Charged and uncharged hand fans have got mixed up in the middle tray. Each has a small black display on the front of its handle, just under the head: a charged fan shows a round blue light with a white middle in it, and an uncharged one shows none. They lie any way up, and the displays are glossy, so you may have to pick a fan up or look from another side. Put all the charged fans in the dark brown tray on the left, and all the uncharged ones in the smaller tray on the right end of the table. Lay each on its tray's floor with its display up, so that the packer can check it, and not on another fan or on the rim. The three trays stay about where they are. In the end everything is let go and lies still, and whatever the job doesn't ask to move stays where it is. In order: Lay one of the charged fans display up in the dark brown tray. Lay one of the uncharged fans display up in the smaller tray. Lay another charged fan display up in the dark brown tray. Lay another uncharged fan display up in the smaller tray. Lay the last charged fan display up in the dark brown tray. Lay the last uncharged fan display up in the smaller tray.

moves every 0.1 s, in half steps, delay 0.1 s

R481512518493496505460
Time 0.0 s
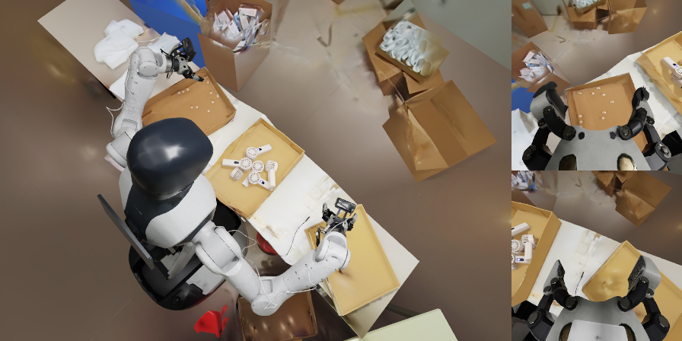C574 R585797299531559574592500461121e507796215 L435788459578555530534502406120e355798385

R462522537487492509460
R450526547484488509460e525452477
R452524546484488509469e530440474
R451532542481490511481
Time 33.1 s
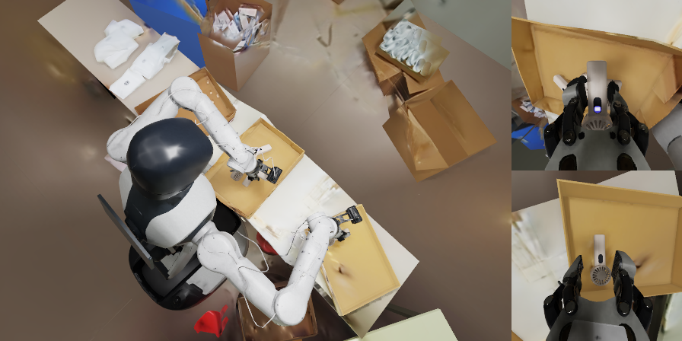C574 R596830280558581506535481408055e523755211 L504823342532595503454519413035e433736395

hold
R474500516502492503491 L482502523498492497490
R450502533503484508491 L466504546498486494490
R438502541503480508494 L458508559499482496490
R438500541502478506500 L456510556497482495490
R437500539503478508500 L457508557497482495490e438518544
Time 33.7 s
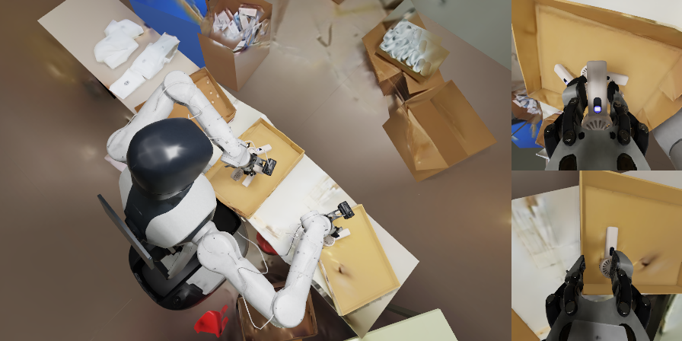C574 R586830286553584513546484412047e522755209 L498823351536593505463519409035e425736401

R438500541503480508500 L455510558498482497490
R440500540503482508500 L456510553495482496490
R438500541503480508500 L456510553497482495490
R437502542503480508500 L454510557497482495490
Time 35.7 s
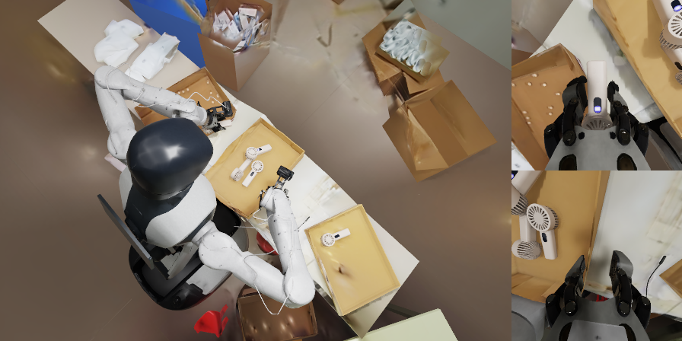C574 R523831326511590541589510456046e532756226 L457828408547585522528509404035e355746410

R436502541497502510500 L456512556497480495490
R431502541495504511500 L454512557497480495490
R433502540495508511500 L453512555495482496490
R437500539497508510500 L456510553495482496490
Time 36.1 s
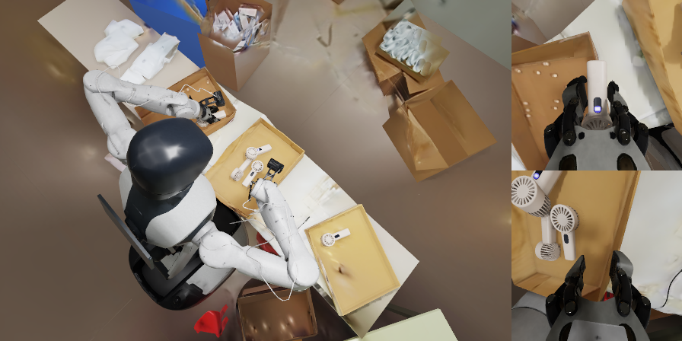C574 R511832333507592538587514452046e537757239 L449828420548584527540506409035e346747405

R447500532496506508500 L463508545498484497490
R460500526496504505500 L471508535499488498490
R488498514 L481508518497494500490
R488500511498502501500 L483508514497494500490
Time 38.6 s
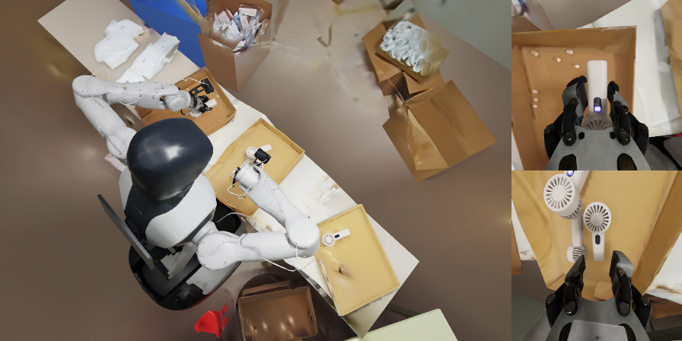C574 R494832343502594534581519444046e538743265 L438830434547582532554502416035e338746400

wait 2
R500526503501500502500 L493522507498498504490
R499550506504498502500 L487546516499500508490
R498564504 L487558516500500510490
R495562506501498502500e496512532 L491560511500500510490
R493560507e493506539 L493558505499502508490
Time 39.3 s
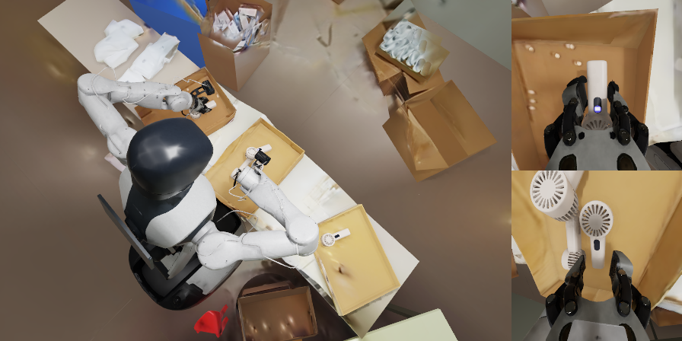C574 R494841345500593537581521445046e538747267 L436839437543585532555504416035e342747402

R495558503 L495556503
R495544503 L497544500
R494534502 L498534497
R497516502500500500470e494498516 L500518500501500502522
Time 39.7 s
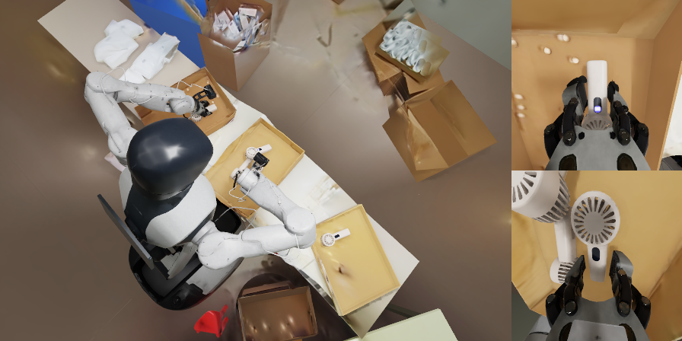C574 R493851347500593536581521446046e537749273 L436849437541586531554505416035e346749405

R498506501500500500470e496490512 L500506500501500502522
R502500499500500500482 L500500500500500500517
R503500500500500500482
R502500499500500500482
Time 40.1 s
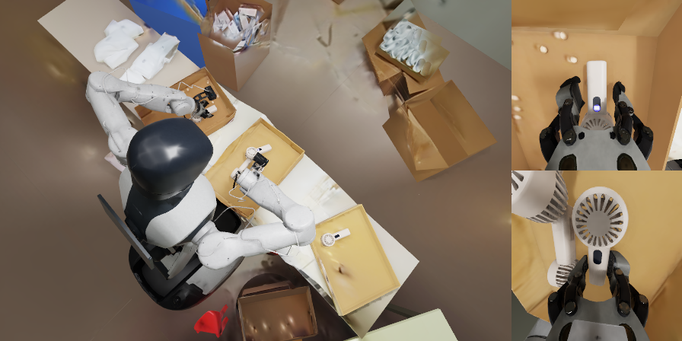C574 R492852347499593536581522446036e536749275 L436850437540586531554505416055e347749406

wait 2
R502476499 L500480500
R502452499 L502462499
R502420503 L509434499
R506402501e494426475 L510420498
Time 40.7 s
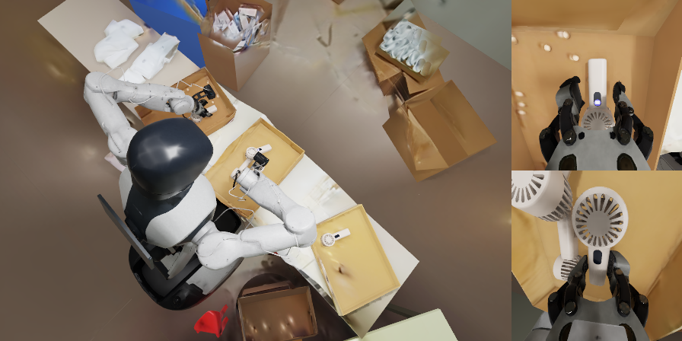C574 R492846346499593535581521445036e536744273 L435846437539587530554505416055e345748404

R525396490e493412449 L521414488
R545396473 L528414478
R535438483 L522446482
R514476500 L510478498
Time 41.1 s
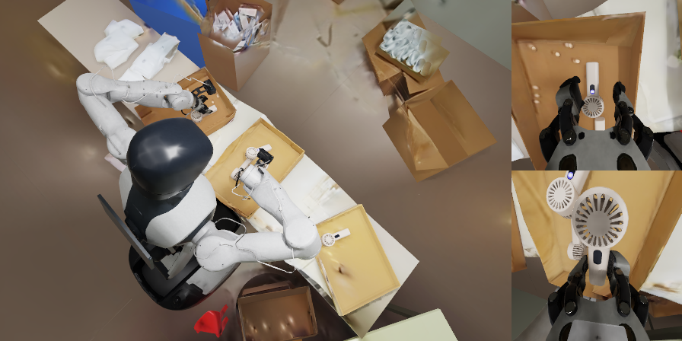C574 R497828342499593536581522445036e535731263 L438831434540587531554505416055e341746402

hold
hold
hold
hold
hold
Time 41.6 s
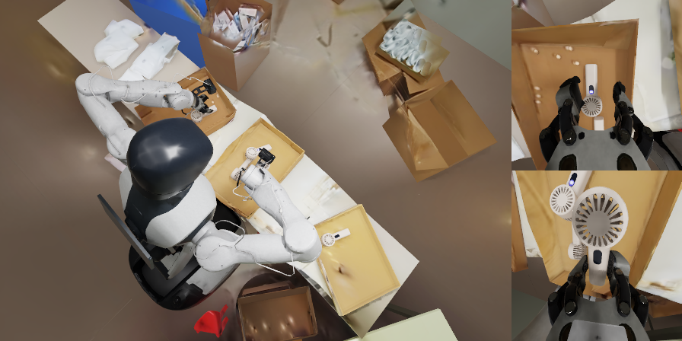C574 R498826342499593536581522445036e535729261 L438830433540586531554505416055e341746402

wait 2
R523500484499504498490 L517500486497500502500
R546502468499506498490 L533502474
R557504460499508498490 L546500468495502503500
R557504460499510498490 L545500466493502505500
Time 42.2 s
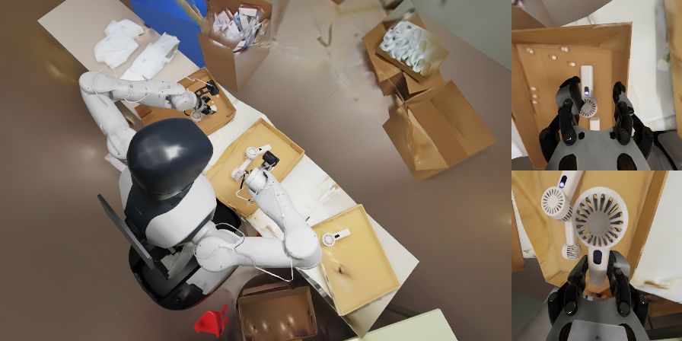C574 R504826338501593536580521444036e535729255 L442830430538588529555504416055e345746404

R557504460499510498490e491486450 L544498469494502502500
R556504458497510500490e488484452 L542500470494502502500
R560504457496510498490 L541502471495502503500
R560502460499510498490 L542502470495502503500
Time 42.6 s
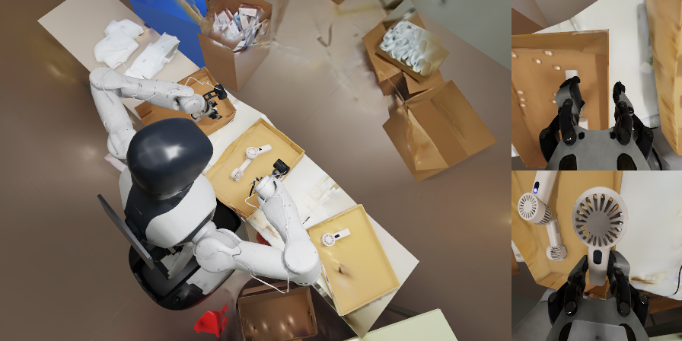C574 R515827330504594534576519438036e533727244 L451830424537590525554502416055e354746409

R560502460499510498490 L541502468495502503500
R560502460499510498490 L541502468493500505500
R560502460499510498490 L541502468492500503500
R560504460499510498490 L541502468494502502500e544516510
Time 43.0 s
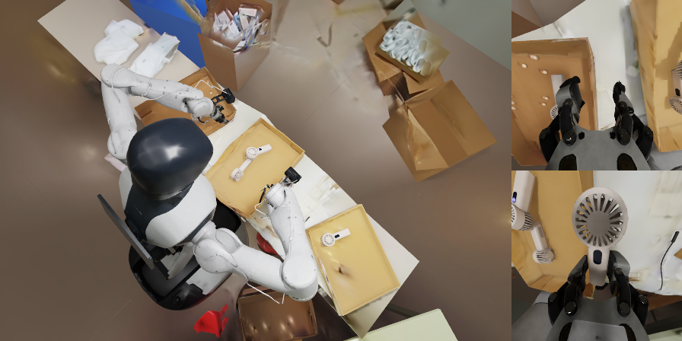C574 R526828321506594533573518434036e531728234 L459830418534592521554499416055e363747413

R560504460499510498490 L540504470495502503500e544518510
R560502460499510498490 L540506467493502505500
R560502460499510498490 L540504467492500503500
R560502460498510497490e486526456 L541504468492500503500
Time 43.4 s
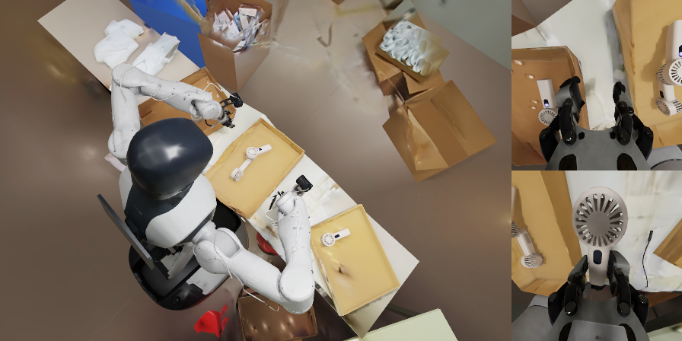C574 R538829313509595531569517430036e528730225 L467830411532593517553497415055e373749415

R559502458498510497490e487530458 L541504468493502505500
R558502461500512500490 L541504468495502503500
R560504460500510500490 L541502468495500503500
R562502459499510498490 L539504468493500505500
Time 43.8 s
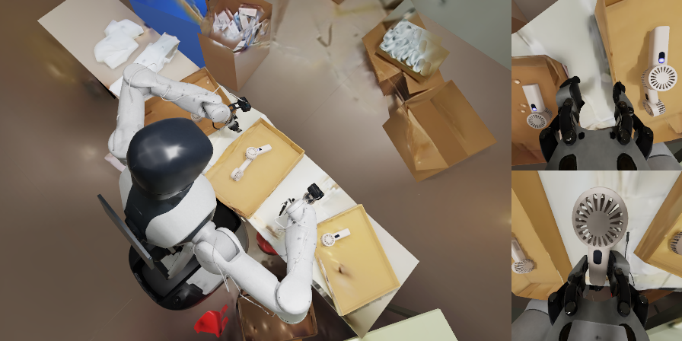C574 R549830305512595529565515425036e526734218 L476830405530595513553495415055e383750416

R560502457498510497490 L540504467492502503500
R559502458498510497490 L541504468492500503500
R559504458499510498490e491520480 L541504468493500505500
R559502458499510498490e492520481 L540504467495502503500
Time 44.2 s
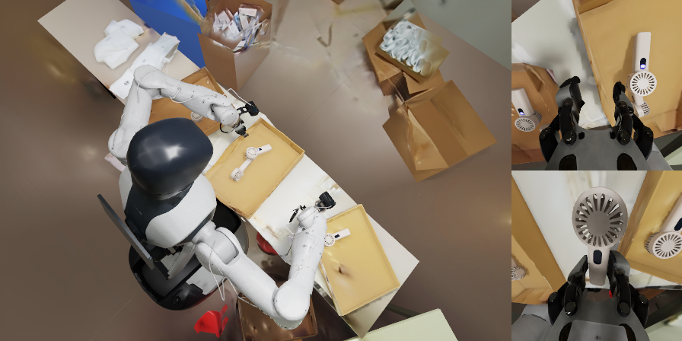C574 R561830296515595527560513421036e524736214 L484831399527596508553492415055e393751415

R560502460499510498490 L540502467495500503500
R560502460499510498490 L539504468492500503500
R560504457499510498490 L541504468492502503500
R559504456499510498490 L540504467493500505500
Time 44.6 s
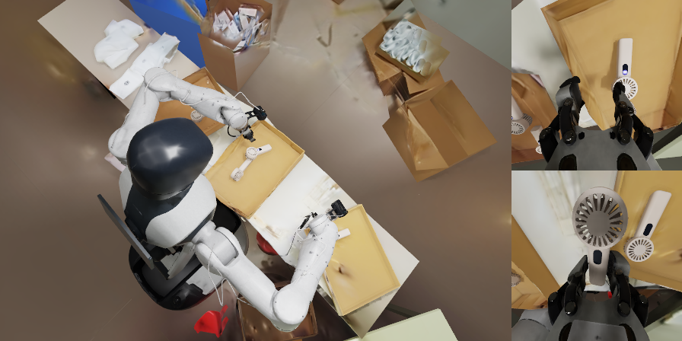C574 R572831288517595526556512418036e523739212 L492831393525597504553490416055e403752413

R559504456498510497490 L542502466493500505500
R559504456498510497490 L540504467492500503500
R558504457497510500490 L540504470494502502500
R558504457497510500490 L540504467495502503500
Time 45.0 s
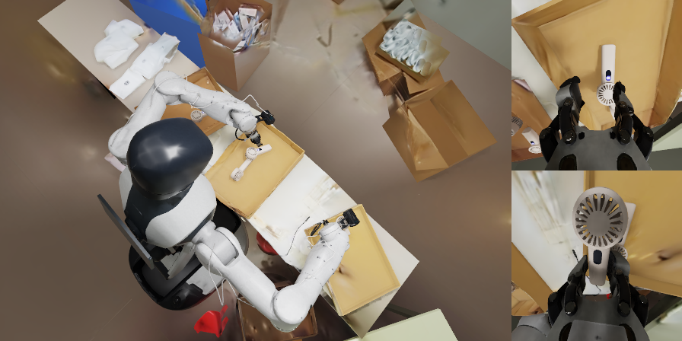C574 R584832279520595523551510414036e523739212 L500831386523597500553488416055e412753410

R558504457497510500490 L524502478
R556504458499510498490e510508510 L509502491
R534500476499506498490e505508504
R531502478499506498490
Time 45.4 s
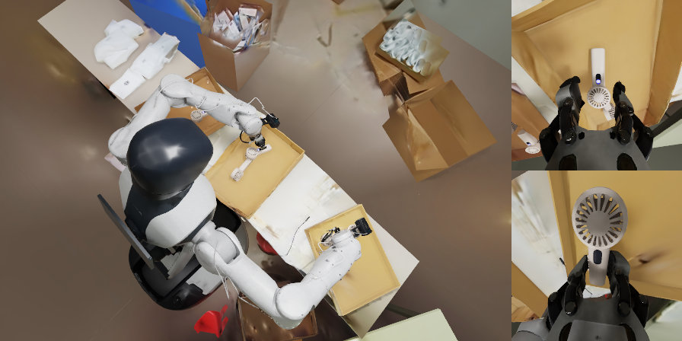C574 R594832271522595521546509411036e525740214 L504831383521598498552487416055e417753407

R534502476499506498490
R538500473499506498490 Le503488500
R521500488 Le503486500
R519500489500504500490 L501498504
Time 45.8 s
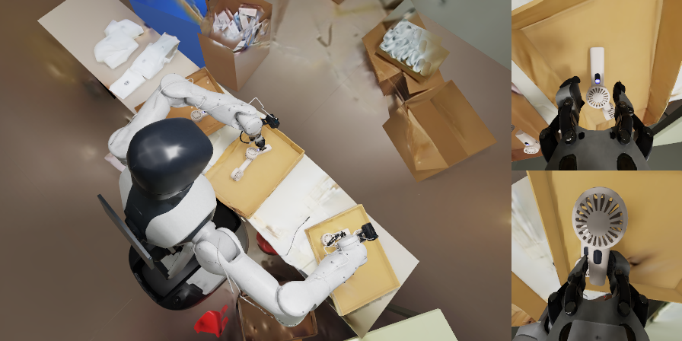C574 R600833267523595519543508410036e526740216 L504832382521598498553486416055e417753407

R517500490
R521498488500504500490
R516498491
R514498492499504498490
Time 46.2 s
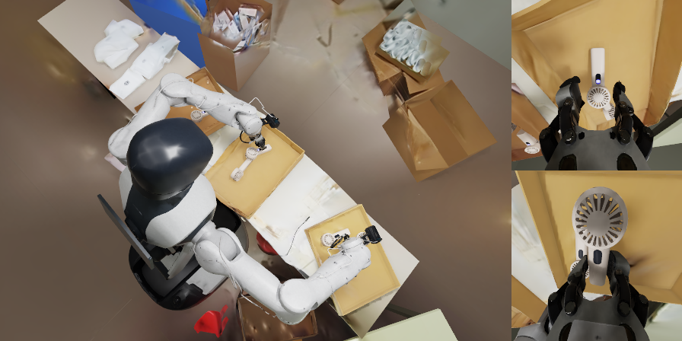C574 R604833264524595519542508409036e527740218 L504831383521598498553487416055e417752407

R513498494
R514498495 Le504486499
R514498495 Le504484499
R509498499
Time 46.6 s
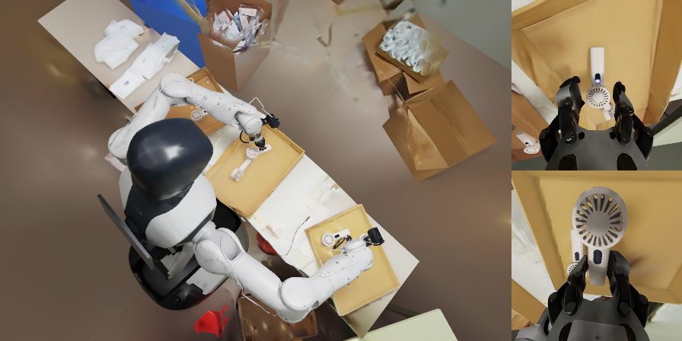C574 R606834262524595518541507409036e528740219 L504832383521598498553486416055e418751407

R506498501
R502496503
R502496503
R502498503
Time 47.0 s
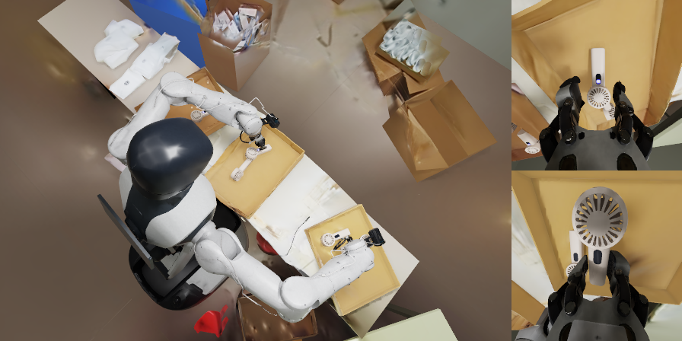C574 R607834262524595518540507409036e528740219 L504831383521598498553487416055e418750407

hold
hold
R502496503
R502496503
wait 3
R509518496 L501522494
R517540490 L503542490498498501500
